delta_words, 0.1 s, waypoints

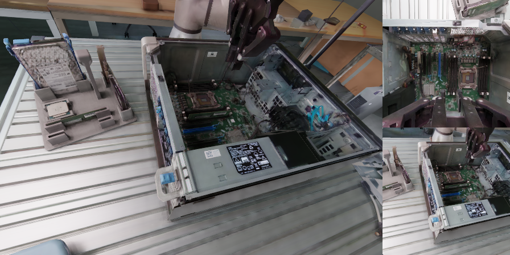R 120 171 309, 0 100 1, -27 -1 96, 21. Camera 396, 15 80 58, 98 -18 0

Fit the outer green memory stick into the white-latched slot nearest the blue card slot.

done
